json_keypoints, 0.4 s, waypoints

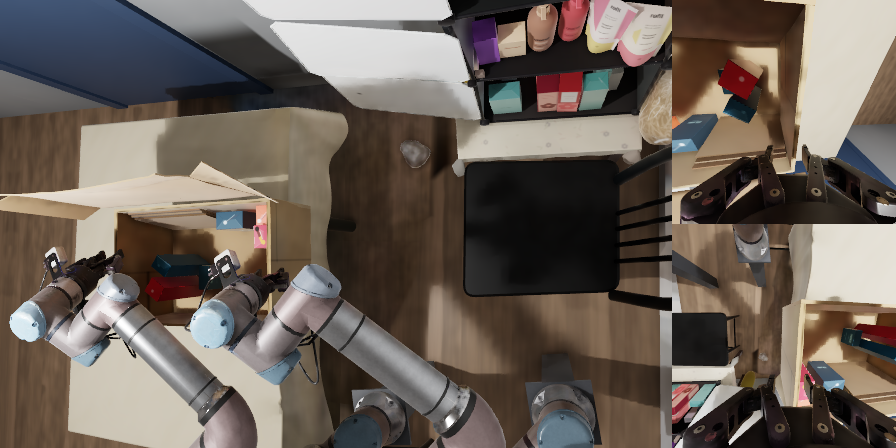R 449 312 610, 28 12 -95, 9 98 15, 48. L 555 780 605, 49 8 -87, 9 98 15, 48. Camera 420 -268 1659, 10 36 -93, -12 -92 -37
{"right": {"points": [415.5, 297.7, 724.4, 445.8, 278.9, 604.9, 451.6, 345.7, 615.1]}, "left": {"points": [495.7, 770.1, 709.5, 557.8, 813.6, 610.4, 551.3, 746.1, 600.4]}}

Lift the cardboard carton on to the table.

{"right": {"points": [408.0, 289.9, 731.1, 440.2, 272.7, 611.8, 445.9, 339.9, 623.2]}, "left": {"points": [485.2, 762.9, 715.4, 548.6, 807.8, 617.8, 542.3, 740.6, 606.7]}}
